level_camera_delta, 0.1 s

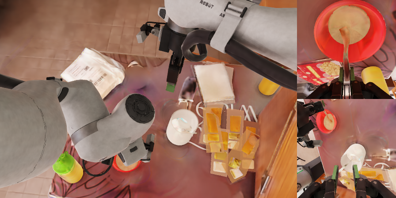R 67 609 397, -14 91 -38, 25 40 88, 28. L -137 782 263, -35 93 6, -16 0 -99, 10. Camera 849, 0 87 50, 100 0 0

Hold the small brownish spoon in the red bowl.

R499501500500500500499 L498480499500500500490
